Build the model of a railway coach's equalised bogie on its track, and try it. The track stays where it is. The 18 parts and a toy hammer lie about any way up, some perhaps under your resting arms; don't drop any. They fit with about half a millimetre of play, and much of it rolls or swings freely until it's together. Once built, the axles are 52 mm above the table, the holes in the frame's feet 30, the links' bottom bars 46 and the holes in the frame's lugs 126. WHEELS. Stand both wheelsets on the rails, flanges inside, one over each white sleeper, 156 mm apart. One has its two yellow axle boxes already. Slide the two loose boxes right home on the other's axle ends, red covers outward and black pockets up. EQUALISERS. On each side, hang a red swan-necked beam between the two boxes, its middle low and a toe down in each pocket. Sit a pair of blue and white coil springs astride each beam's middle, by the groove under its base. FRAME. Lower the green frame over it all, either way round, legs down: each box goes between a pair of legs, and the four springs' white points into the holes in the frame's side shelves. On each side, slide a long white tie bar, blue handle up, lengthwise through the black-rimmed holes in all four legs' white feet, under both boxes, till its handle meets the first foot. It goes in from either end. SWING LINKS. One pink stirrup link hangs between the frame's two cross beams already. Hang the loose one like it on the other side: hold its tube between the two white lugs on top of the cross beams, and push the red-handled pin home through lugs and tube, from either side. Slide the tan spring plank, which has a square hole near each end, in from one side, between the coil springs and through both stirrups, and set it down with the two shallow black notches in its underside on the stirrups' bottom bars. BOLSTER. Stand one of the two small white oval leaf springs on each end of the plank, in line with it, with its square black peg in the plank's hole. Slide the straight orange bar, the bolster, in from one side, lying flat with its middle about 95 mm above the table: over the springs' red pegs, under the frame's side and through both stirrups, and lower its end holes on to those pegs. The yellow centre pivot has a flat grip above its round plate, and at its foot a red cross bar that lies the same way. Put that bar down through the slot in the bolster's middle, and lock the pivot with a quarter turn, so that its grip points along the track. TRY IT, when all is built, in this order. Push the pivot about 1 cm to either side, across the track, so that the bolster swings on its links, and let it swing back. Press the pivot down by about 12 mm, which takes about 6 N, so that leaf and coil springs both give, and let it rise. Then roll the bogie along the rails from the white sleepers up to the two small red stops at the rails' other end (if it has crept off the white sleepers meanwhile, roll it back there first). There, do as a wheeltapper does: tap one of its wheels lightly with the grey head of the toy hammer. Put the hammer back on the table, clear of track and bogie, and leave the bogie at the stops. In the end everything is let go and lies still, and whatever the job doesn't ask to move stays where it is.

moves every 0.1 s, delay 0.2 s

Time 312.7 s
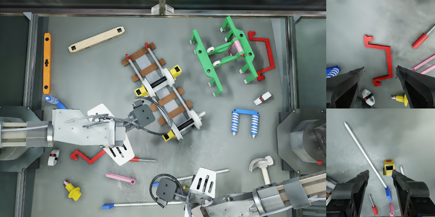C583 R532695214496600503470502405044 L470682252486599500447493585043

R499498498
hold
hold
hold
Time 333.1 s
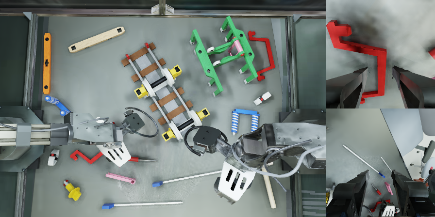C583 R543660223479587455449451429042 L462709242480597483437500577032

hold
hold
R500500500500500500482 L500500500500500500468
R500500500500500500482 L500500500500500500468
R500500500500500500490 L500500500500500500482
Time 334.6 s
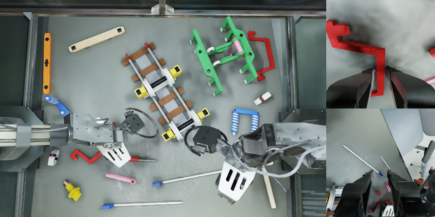C583 R543660223479587455449451429025 L462709242480597484438500578012

L512471502506506496490
R497492503501501500500 L512473502510509497490
R494484506 L513475503513512497490
R486477511500502500500 L513479503513513497490
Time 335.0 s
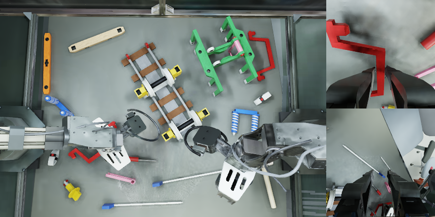C583 R543658224479587455449451429025 L464702243479598494445494583012

R479475516 L512483504513513498490
R480479515 L512487504510509498490
R476484517501503500500 L512488504510508498490
R471487519 L511488504510508498490
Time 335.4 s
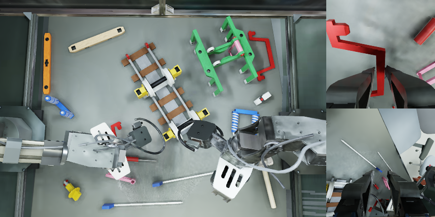C583 R537651227478587455449451430025 L466698243480598509458483589012

R468489521500503500500 L511488504511509498490
R466492523 L511487504511509497490
R465494524500503501500 L511488503510509498490
R464495524 L511487504510509498490
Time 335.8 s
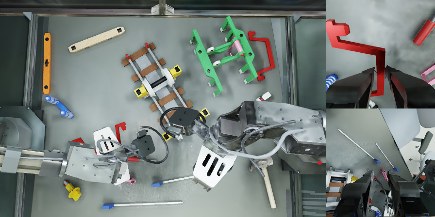C583 R527647234477587456446451431025 L468695244483596522468473591012

R477497516 L510490503507506498490
R477497516500502501500 L510490503507507498490
R472498519 L511489503509508498490
R465499523500502501500 L512487503510510498490
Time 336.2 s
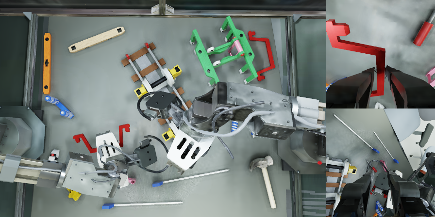C583 R516647240476587456445451432025 L469692245486593533477465591012

R477498518 L510490502507507498490
R477498517500502502500 L509490503507507498490
R472499518501502502500 L511488504509508498490
R467501522501503501500 L512486503510510497490
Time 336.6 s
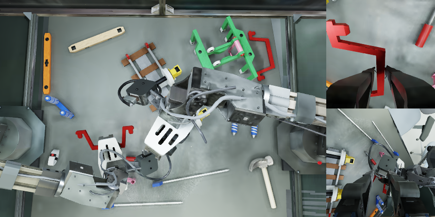C583 R506648246475587457444451433025 L471690246490590542486457589012

R477500517 L510489502507507498490
R478502518 L509489503507507498490
R474504519500502501500 L509489504509508498490
R469506523500503501500 L509488504511510498490
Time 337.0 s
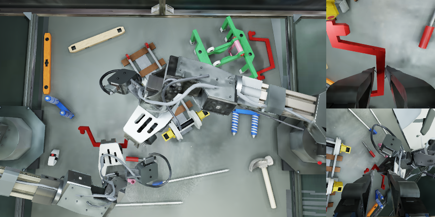C583 R496650252474587457443451434025 L473688247495586551494449586012

R480502517500503502500 L507491503508507499490
R483508513 L507491504508508499490
R481515512 L507489506510509499490
R481517512 L507489505511509499490
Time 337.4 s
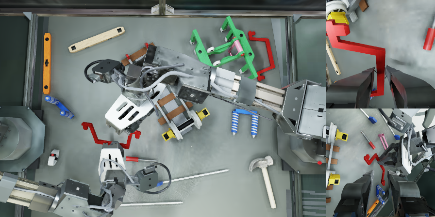C583 R487656258473587458442450435025 L475685247502580560504440580012

R485516506 L507486504511510498490
R489514501 L509484504511511497490
R491512497 L508483505510510497490
R495509496 L509481505511511497490
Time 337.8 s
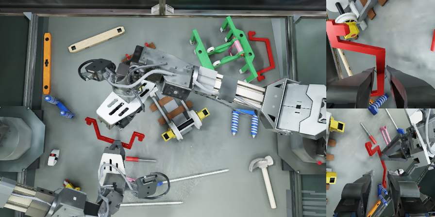C583 R481664260472586458441450436025 L477682248511572569514431571012

R498508494 L510480504512512497490
R500504494 L509482504510510497490
R501501496 L508484504510509497490
R501497496 L508485504509509497490
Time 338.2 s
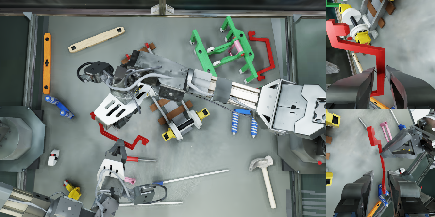C583 R480668259472586458442450436025 L479679249521563575522422559012

R502496497 L507486503509509497490
R502495497 L505488503506505497490
R502496497 L505489503505505497490
R502495497 L506488502505506498490
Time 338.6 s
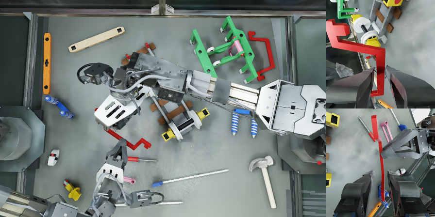C583 R480668259472586458441450436025 L481677250527556578527418550012

R501494498 L506488502505505498490
R501492499 L505489502504504497490
R501493499 L505489502504504497490
R501493500 L504490502502503497490
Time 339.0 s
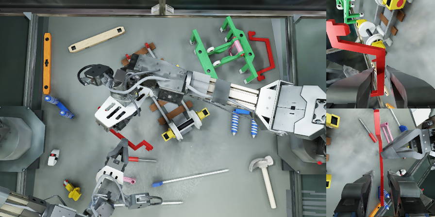C583 R480669258473586458441450436025 L482676250531553579530416544012

R500494500 L503491501501501497490
R500496500 L502491501500500497490
L502491500500500497490
L502492501500500497490
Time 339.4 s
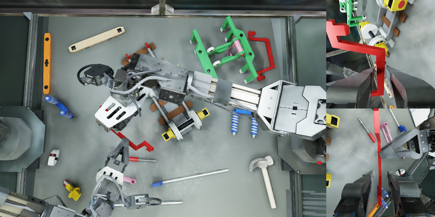C583 R480668258472586458442450436025 L482675250533551579531415542012

L502491501500500497490
L502493501
L501496501
L501498500
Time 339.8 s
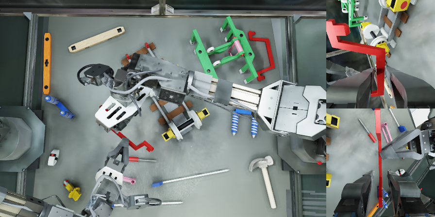C583 R480667258472586458442450436025 L483674251534551579530414542012

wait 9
R500502499
R498504497500500501500
R497510495
R498515492
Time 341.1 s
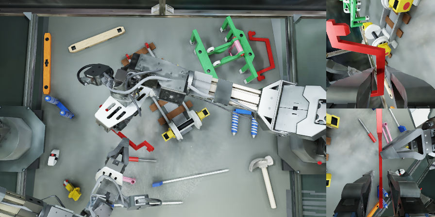C583 R480667258471586458442450436025 L483673251534550579529414542012

R498517493
R498515493
R499514494
R499514495
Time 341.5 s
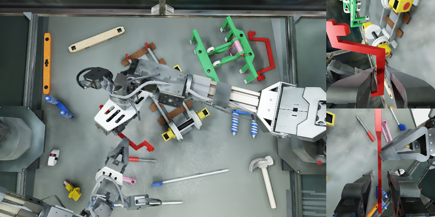C583 R478670256470586459443449436025 L483673251534550579529414542012

R500515495
R500514494
R500516495
R500517496
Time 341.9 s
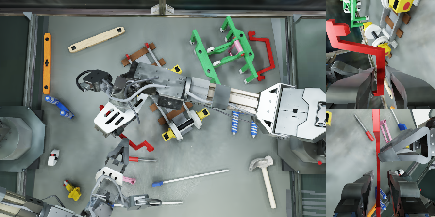C583 R478671255469586459443449436025 L483673251534550579529414542012

R500518496
R500517496499499497500
R502517497499499496500
R501515497499500497500
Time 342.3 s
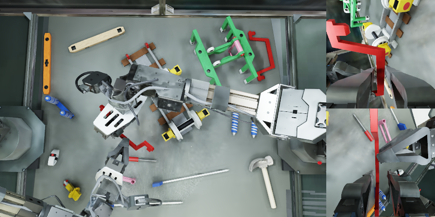C583 R477672255469586459444448435025 L483673251534550579529414542012

R501514499
R501514498
R501511498
R501508499
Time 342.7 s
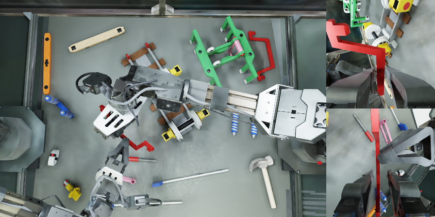C583 R477674255470586459443449436025 L483673251534550579529414542012

R501504499
R500502500
R500500500
hold
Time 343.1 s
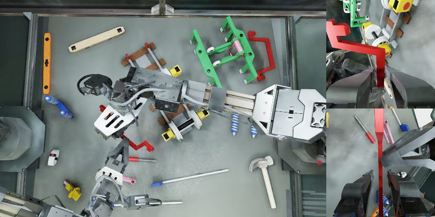C583 R477676254471586458442449436025 L483673251534550579529414542012

hold
hold
R500499500500499500474
R500499500500499500474
R500499500500500500488
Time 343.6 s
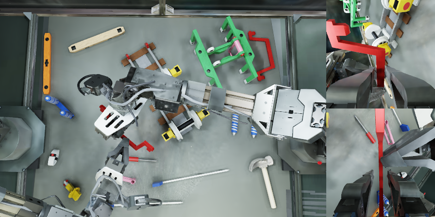C583 R478676254471586458442449436011 L483673251534550579529414542012

R500500501501500500493
R500499502501500500493
R499499501501500500493
hold
hold
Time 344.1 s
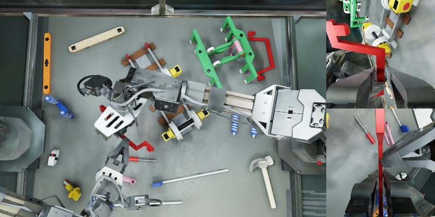C583 R478676254472586458443450435007 L483673251535550579529414542012

hold
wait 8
L500500500500500500515
L500500501500500500515
L500500500500500500512
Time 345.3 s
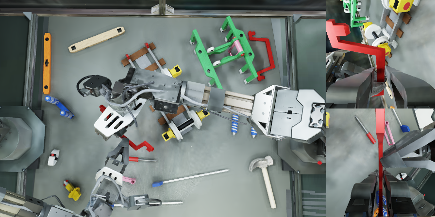C583 R478676254472586458443450435007 L483673251534550579529414542014

hold
hold
hold
hold
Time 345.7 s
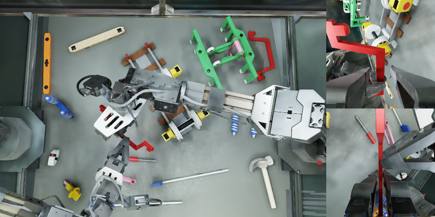C583 R477676254472586458443450435007 L483673250534550580529414542026

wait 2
L500497496500500499500
L501492492
L498487484499500498500
L496483478
R503488503502502500493 L497476476496501495500
R504476506504503501493 L501470476494501493500
R510474512507505498493 L504470482494500492500
